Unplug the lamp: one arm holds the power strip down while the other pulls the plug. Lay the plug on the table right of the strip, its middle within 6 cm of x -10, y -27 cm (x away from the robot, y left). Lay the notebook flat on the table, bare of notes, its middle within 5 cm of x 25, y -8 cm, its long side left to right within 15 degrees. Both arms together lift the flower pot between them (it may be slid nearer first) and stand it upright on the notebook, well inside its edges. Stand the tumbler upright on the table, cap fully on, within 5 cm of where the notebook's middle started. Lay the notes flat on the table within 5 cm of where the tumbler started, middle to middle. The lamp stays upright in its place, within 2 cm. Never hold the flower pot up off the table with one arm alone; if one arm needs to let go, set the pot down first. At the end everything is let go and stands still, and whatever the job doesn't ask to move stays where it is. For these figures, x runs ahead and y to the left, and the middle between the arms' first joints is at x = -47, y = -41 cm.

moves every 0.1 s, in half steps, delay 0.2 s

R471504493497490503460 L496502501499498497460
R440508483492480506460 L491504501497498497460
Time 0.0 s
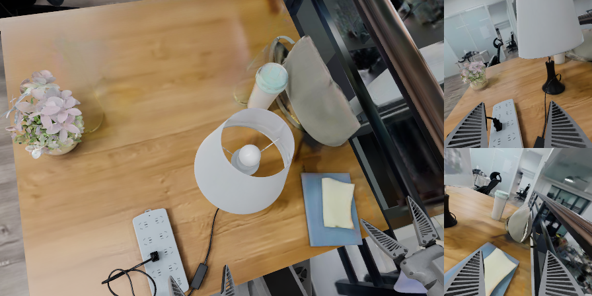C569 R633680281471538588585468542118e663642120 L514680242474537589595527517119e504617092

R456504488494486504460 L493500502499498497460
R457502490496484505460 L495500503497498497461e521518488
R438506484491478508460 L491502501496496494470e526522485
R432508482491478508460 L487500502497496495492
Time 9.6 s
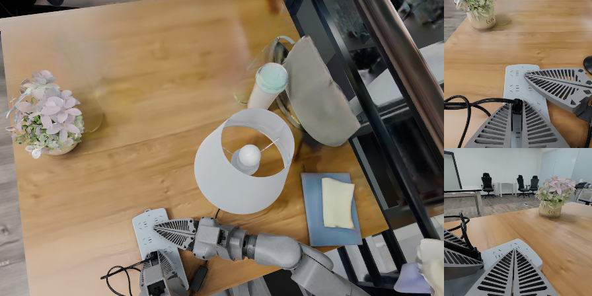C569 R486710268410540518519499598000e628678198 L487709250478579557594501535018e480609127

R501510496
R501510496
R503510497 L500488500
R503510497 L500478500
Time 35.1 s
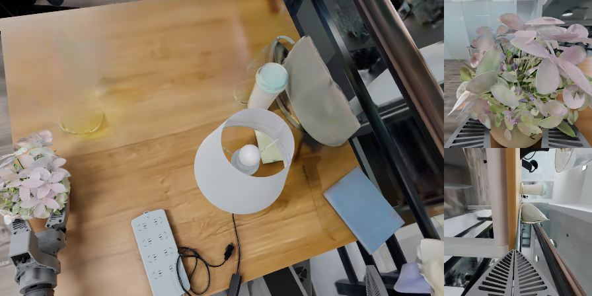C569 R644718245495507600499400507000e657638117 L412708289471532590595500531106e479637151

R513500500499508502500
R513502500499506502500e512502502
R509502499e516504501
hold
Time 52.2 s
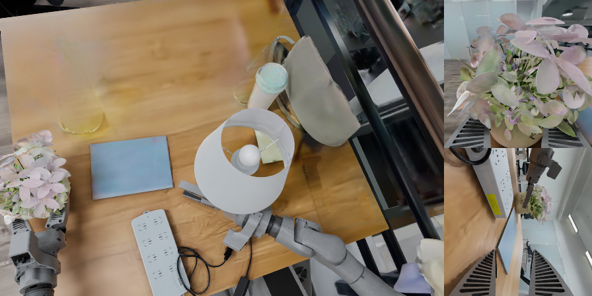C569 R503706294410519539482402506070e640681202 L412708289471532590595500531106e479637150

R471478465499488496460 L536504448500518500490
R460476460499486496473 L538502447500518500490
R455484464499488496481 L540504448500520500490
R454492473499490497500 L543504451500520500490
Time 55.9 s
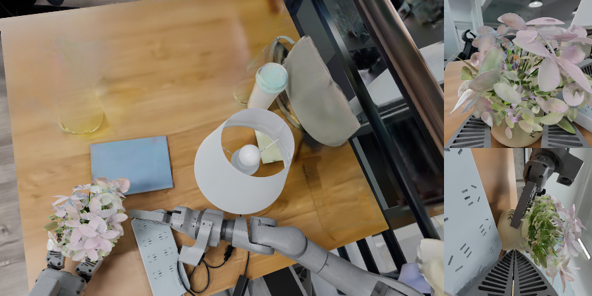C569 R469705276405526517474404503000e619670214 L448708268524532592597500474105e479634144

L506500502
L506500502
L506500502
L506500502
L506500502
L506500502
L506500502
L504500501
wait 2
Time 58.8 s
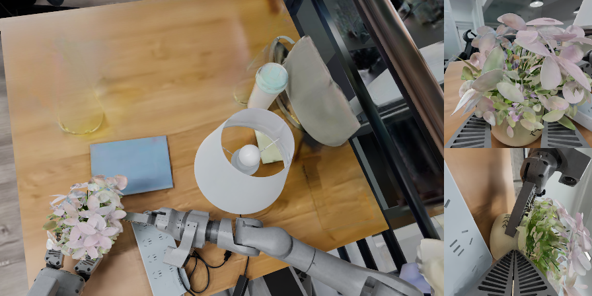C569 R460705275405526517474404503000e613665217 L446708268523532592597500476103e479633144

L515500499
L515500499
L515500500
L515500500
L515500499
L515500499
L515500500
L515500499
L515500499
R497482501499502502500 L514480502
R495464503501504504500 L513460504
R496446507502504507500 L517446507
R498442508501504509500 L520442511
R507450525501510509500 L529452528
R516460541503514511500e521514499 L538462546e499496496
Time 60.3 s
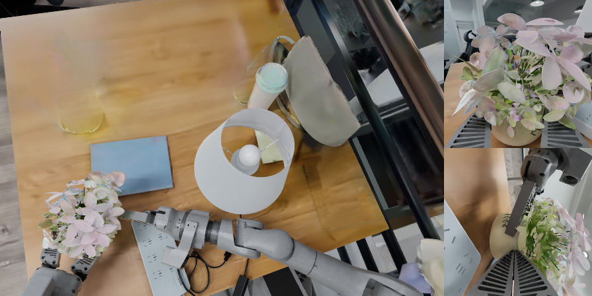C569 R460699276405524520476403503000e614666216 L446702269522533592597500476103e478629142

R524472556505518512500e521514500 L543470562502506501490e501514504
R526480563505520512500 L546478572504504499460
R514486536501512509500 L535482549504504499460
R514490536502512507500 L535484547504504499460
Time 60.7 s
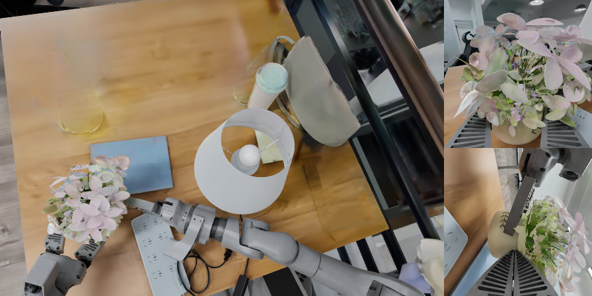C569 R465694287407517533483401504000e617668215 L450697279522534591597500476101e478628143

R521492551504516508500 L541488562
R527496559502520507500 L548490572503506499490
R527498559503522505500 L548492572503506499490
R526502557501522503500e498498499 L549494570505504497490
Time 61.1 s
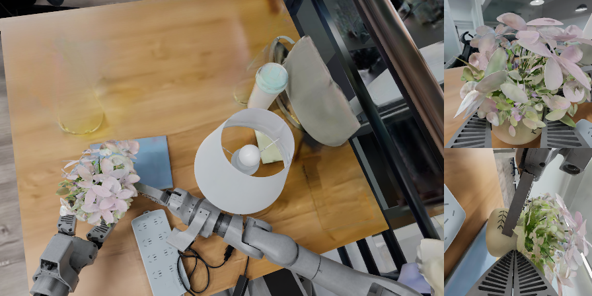C569 R470695297411514543487401505000e617669214 L455698289523534591597501476101e478632148

R527506553500520500500e497498501 L549496568505504497490
R513498532502512501500 L536490545505504497490
R509498524500510500500 L531488540505504497490
R510502526501510498500 L533494540
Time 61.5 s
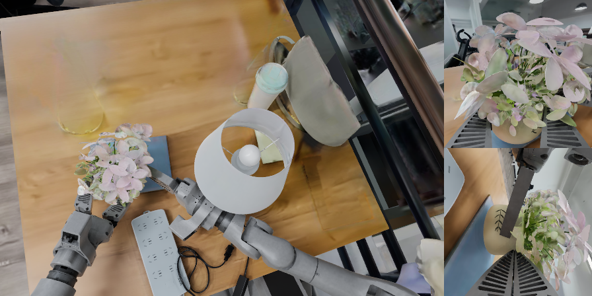C569 R476697308418514555488401507000e616669213 L461701300523534591597500475101e479636154

R510504526501510498500 L535494541
R504498514 L527488528
R498500506498504499500e499496510 L522492522
R496506505499504497500 L521498519
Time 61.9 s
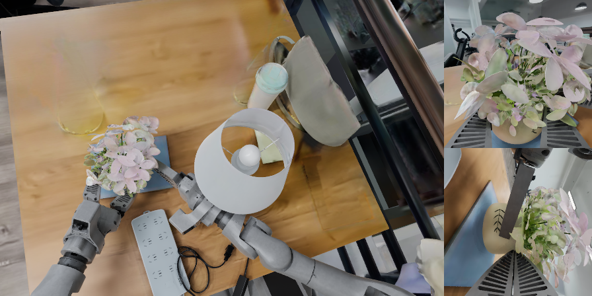C569 R479699313422515561487401509000e615668213 L464703306523534591597500475101e480639158

R496506505499502496500 L520498517
R493502502499502497500 L518494514
R492500498 L517492512
R493500496498500499500 L516490509
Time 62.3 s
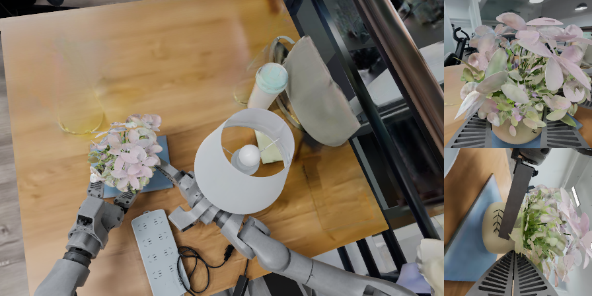C569 R480701315425518563485402511000e614667213 L465705307523534591597500475101e480640160

R491502495 L516492509
R491502495498498499500 L515492507
R492506493e504498514 L515496505
R492510491497498497500e506498514 L515500505
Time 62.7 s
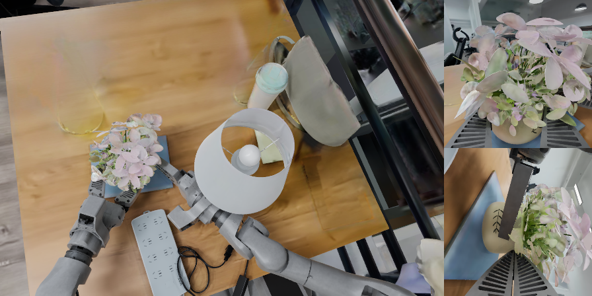C569 R480702316426519565484402511000e613666214 L465706308523533591597500475101e481641162

R492508491 L517498506
R493506489 L518498504
R493506489 L516498501
R491506489 L516498501
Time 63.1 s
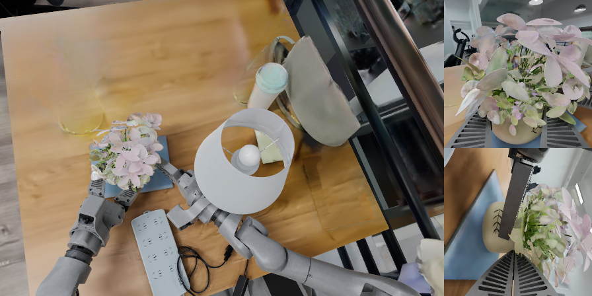C569 R480702316427520565484402512000e613666215 L465706309523533592597501475101e481642162

R491506489 L516498501
R493506489 L516498501
R494506487 L516498501
R494506487 L516498501
R493506489 L516498501
R491506489 L516498501
R491506489 L516498501
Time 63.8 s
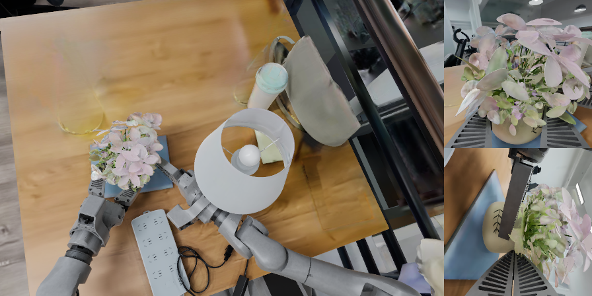C569 R480702316427520565483402512000e614666215 L465706309523533592597501475101e481642162

R494506487 L516498501
R494506487 L518498502
R493506489 L518498502501504498520
R493506489 L516498501501504498520
R491506489 L516498501501502498519
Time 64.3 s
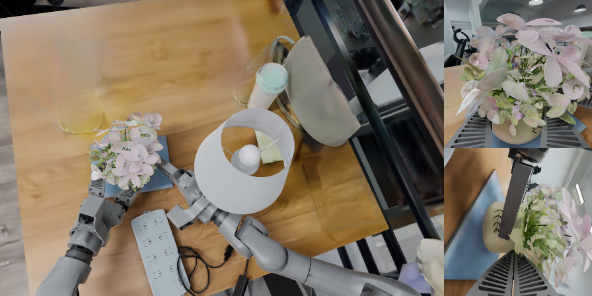C569 R480702316427520565483402512000e614666215 L465706309523533592597501475101e481642162

R493506489 L506494502
R495506490 L504494501
R495506490 L504494501
R495506490 L504494501
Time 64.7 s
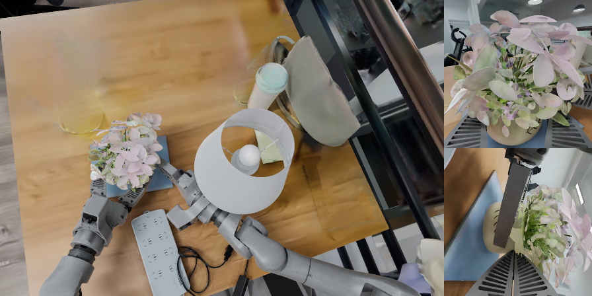C569 R480703316426520565483402512000e614666215 L467707309524533591597500474121e481642162

R495506490 L504494501
R518504491 L497488478
R543504491496498501500 L491482457
R553500473491500508500 L485482449
R550496455490502511500 L482484450
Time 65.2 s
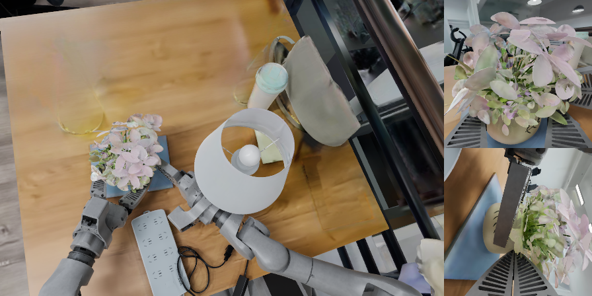C569 R482702314425521563484402513000e618669214 L467706305525533591596499474121e481641159

R548496448488502511500 L485484455
R548496448486502512500 L485484455
R549494446485504514500 L485484455
R548498444485504514500 L485484455
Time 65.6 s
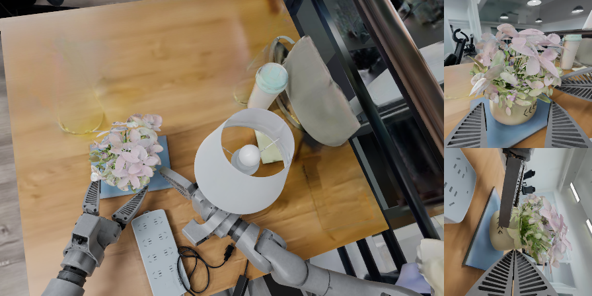C569 R490699303423519561493402521000e630677208 L464704296525533591596499474121e479637152

R533504469491502508500 L490488474
R540504475489504509500 L492490479
R553494467484506516500 L489482475
R558496456484506518500 L488482471
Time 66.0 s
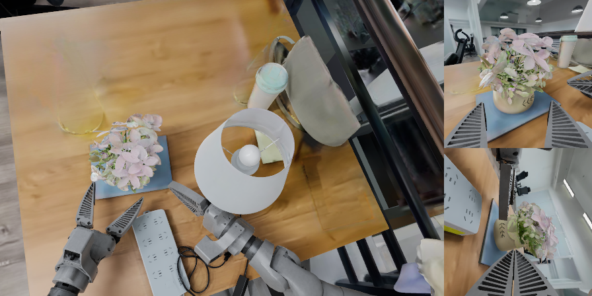C569 R497697294423517561501404528000e639681199 L462703289525533591596499474121e479634147

R563498460483506520500 L493488481
R570498466482506522500 L496492494
R562500470484506518500 L495488503
R563502474484506518500 L494486504
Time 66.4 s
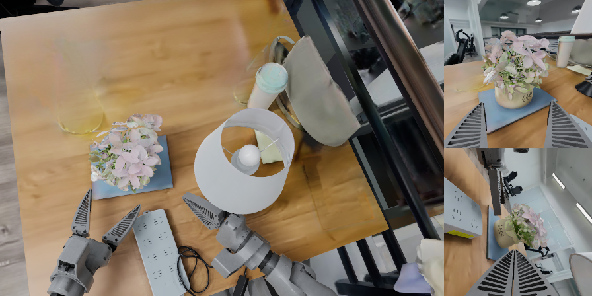C569 R508694286423513562516409539000e648683189 L461702285525534591596499473121e479632144

R571500481481508521500 L494486504
R559504486484506516500 L494486504
R559506492484508518500 L494488504
R570504504481510521500 L495490503
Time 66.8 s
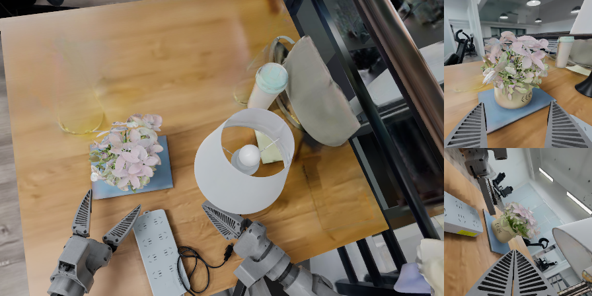C569 R520694281424510564529417548000e657682179 L461702285525533591596499473121e479632144

R558506504484506516500 L495490503e503508497
R556508508484506516500 L495490503e503508497
R568506518481510519500
R558508515485508514500
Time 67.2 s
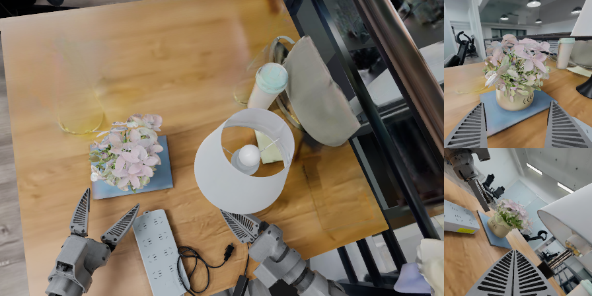C569 R531694283426508567543429556000e663681173 L461700285525532591597500474121e479633144

R557508512485508514500 L499496502
R567506520481510519500
R556506516484508516500
R551508525483508513500
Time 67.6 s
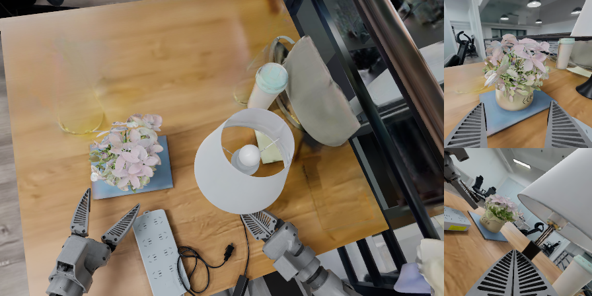C569 R543695286429507570555443561000e667680168 L461700285525532591597500474121e479633143

R559510540480512517500
R550508535483510513500e489496482
R537508541486510510500e478500491
R534508557484514512500
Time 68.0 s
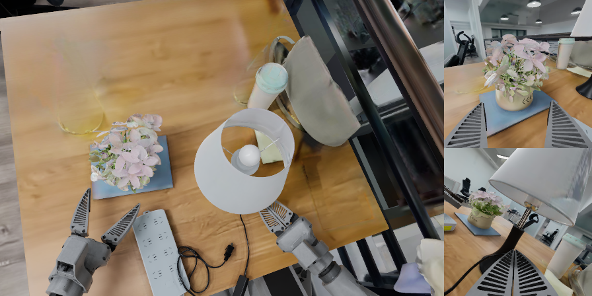C569 R553696291433508574563455563000e668679166 L461700285525532591597500474121e479633143

R536512564482516511500
R532512569482514509500
R531510573484514510500
R530508575484516510500
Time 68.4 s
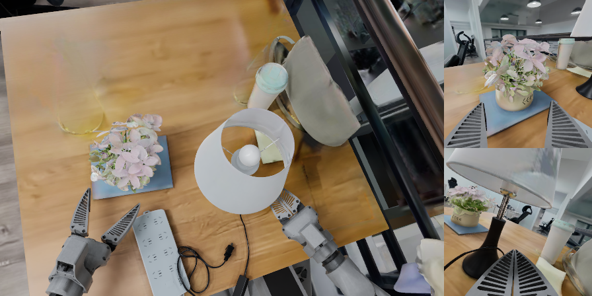C569 R560698303440513579573469561000e662679166 L461700285525532591597500474121e479633143

R519506546490510505500
R519506546490510505500
R527512561485512508500
R531510573484514510500
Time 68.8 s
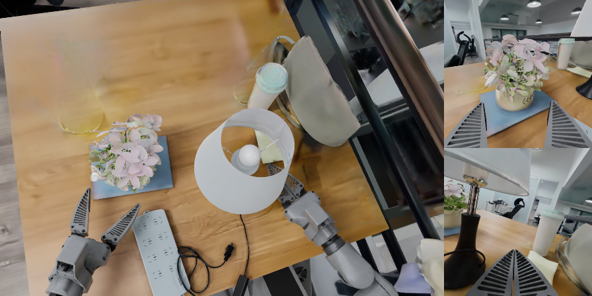C569 R564700314445517582579478557000e655681170 L461700285525532591597500474121e479633143

R517504545490510505500
R517504543490510505500
R523506554487512506500
R526506557489512507500
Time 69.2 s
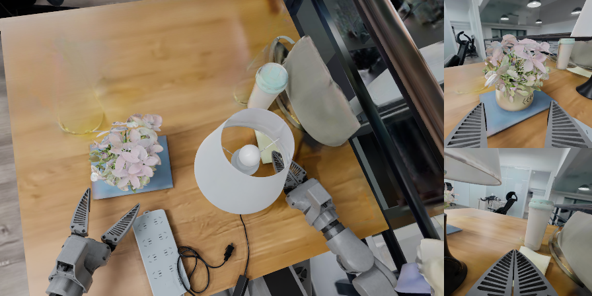C569 R568701324451522584584487553000e649681175 L461700285525532591597500474121e479633143

R519504546492508506500
R515504532492506504500
R512502527495506503500
R511504525495506503500
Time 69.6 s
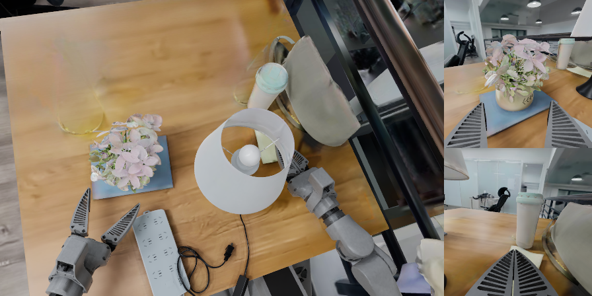C569 R572702333455526585587493548000e644682180 L461700285525532591597500474121e479633143

R514504523495506503500
R512504521495504503500
R511504518
R510504516497502501500
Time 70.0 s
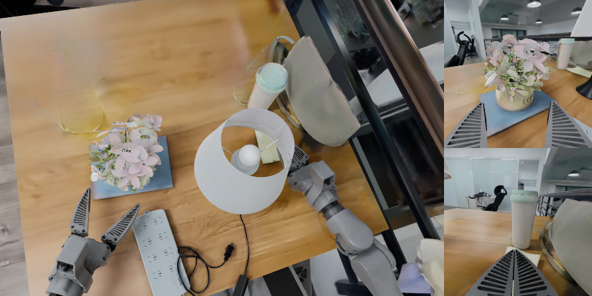C569 R573703336457528586589497546000e641681183 L461700285525532591597500474121e479633143

R508504513497504501500
R508504513496504501500
R510504514
R511500512
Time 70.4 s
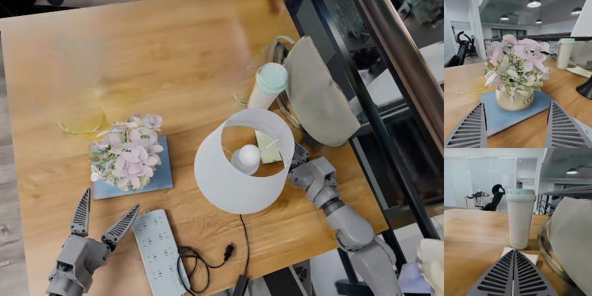C569 R574703338458529586589498545000e640681184 L461700285525532591597500474121e479633143

R506502506
R505502504
R505502504
R505502504
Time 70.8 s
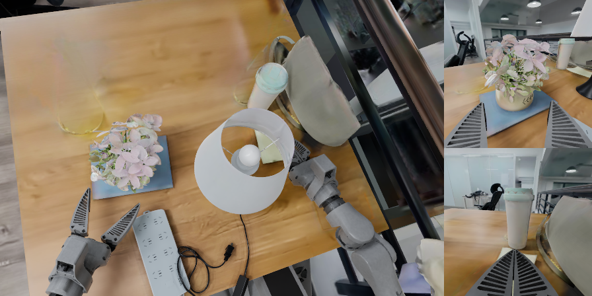C569 R574703339458529586590498544000e639681185 L461700285525532591597500474121e479633143

R505502504
R505502504
R503502503
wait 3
R492502525497500501540
R480502550497502501540
R473494565500502500540
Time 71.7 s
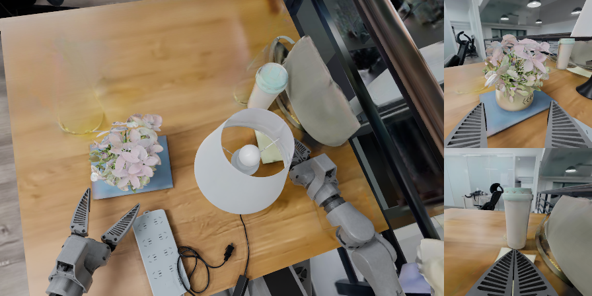C569 R574704341459530586590499544011e638681188 L461700285525532591597500474121e479633143

R472492569500502500540
R476492568500502500540
R476492562500500500540
R478496554502500501530
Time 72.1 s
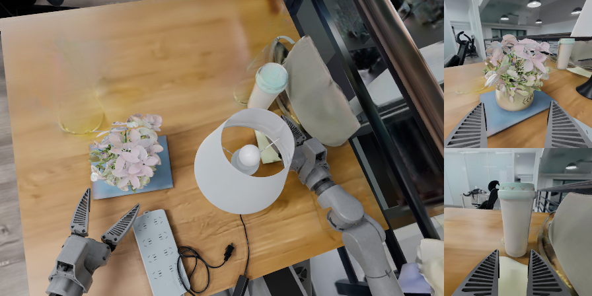C569 R569705353459532586590499543075e633679199 L461700285525532591597500474121e479633143

R478498550502500501517
R486498529502500501506
R489494526
R489500528
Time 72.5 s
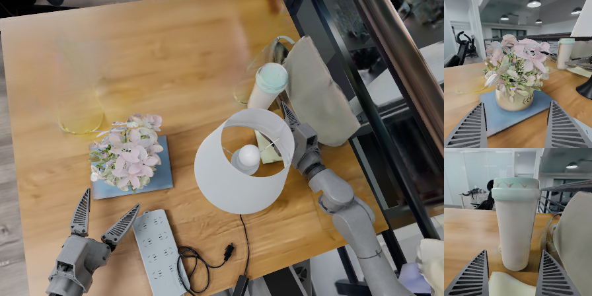C569 R565705362459531586590499544104e629676208 L461700285525532591597500474121e479633143

R489498528
R494496519e503496522
R497496516e507496519
R495498515
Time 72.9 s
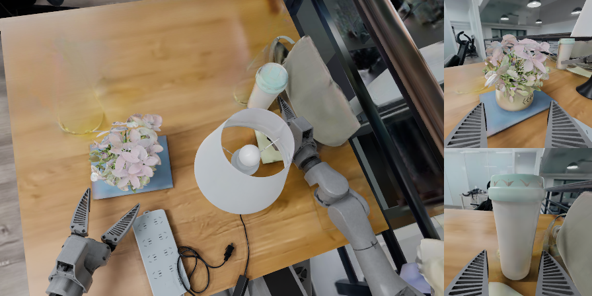C569 R563706366459531586590500543104e628675212 L461700285525532591597500474121e479633143

R493498515
R492498512
R493498510
R493498510
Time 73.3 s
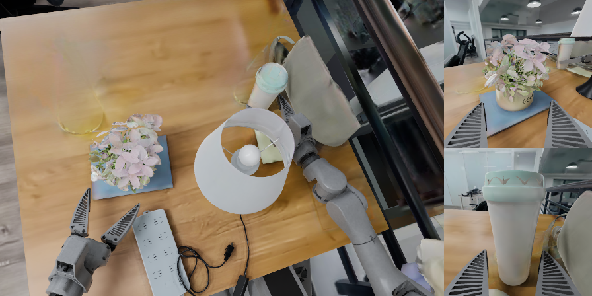C569 R563707369459531586590499543104e628674215 L461700285525532591597500474121e479633143

R493496510
R496496507
R497496503
hold
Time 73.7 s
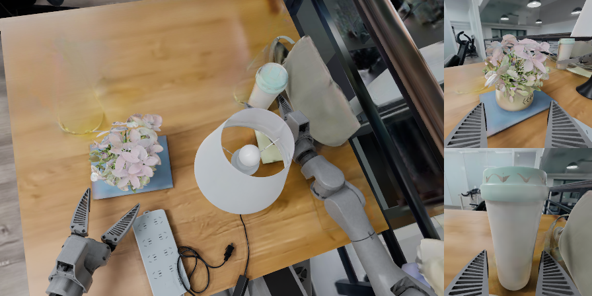C569 R562707371459531586590499543104e627673217 L461700285525532591597500474121e479633143

hold
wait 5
R498500499500500500460
R498500499500500500460
R498500499500500500460
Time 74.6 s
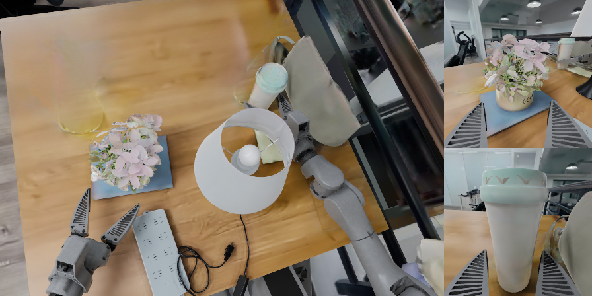C569 R562706371459531586590499543095e627673217 L461700285525532591597500474121e479633143

R500500500500500500460
R500500500500500500460
R500500500500500500460
hold
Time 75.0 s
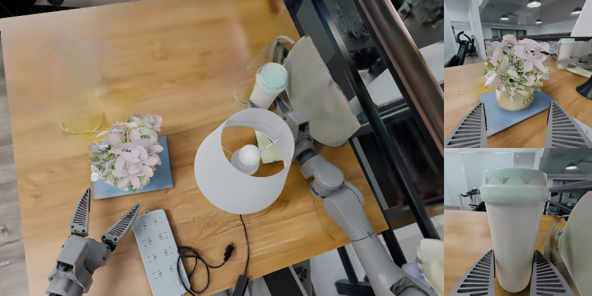C569 R561706371459531586590499543076e627673217 L461700285525532591597500474121e479633143

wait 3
R500478500
R500456500
R509454473
R517468447500496500490
R518492451
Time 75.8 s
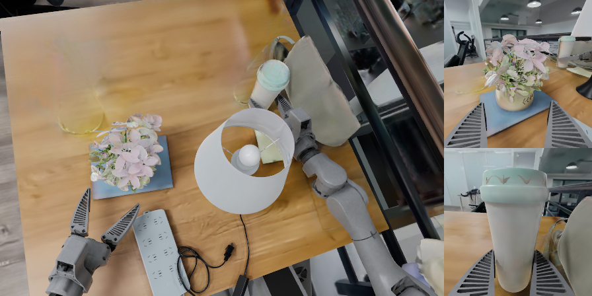C569 R562700369459531586590500543076e628674215 L461700285525532591597500474121e479633143

R520502450501494498490
R521504435501494498490
R528508427500494500490
R518508449
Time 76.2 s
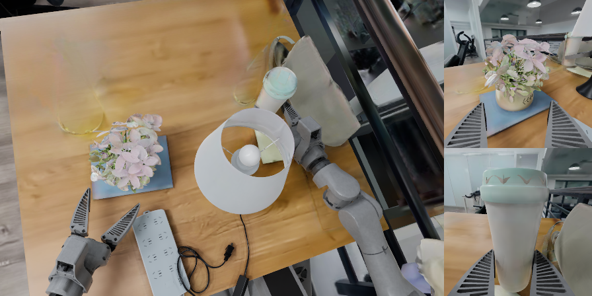C569 R565698358456531585589499546076e633678207 L461700285525532591597500474121e479633143

R518508449498494499490
R522504438498494499490
R528504427501494498490
R520506450
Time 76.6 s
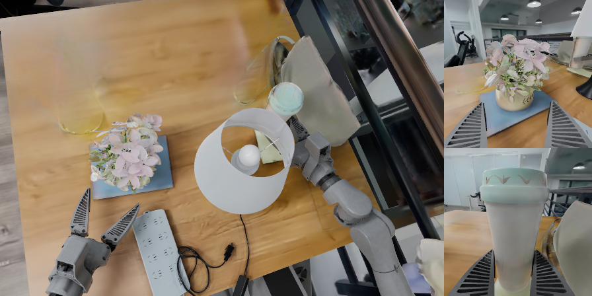C569 R569698347453531583587499549076e639681198 L461700285525532591597500474121e479633143

R518508449500494500490
R518504437500494500490
R527504429500494500490
R522504452
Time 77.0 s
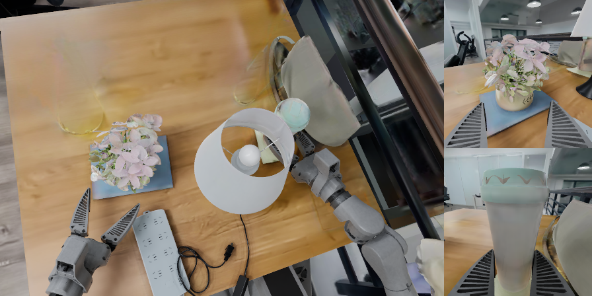C569 R572699336450531581585499553076e645682188 L461700285525532591597500474121e479633143

R522504450498496499490
R524498438500494500490
R530504428501494498490
R521504454
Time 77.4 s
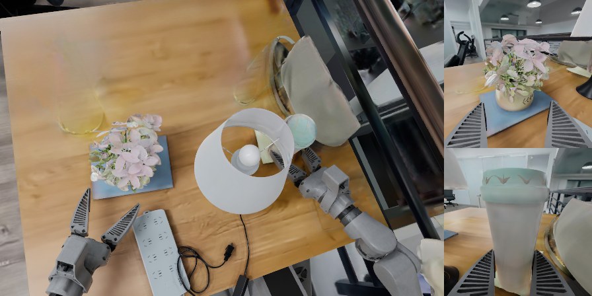C569 R576699324447531579583499556076e651682179 L461700285525532591597500474121e479633143

R517514466
R518522464
R515530473
R511526493
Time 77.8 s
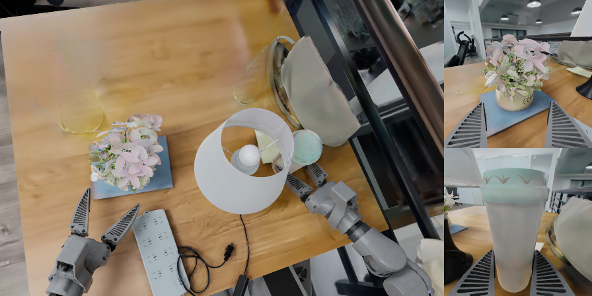C569 R578702315446531578582499557076e656681171 L461700285525532591597500474121e479633143

R502516520500500500490
R497504537
R492494550
R487494553502498501490
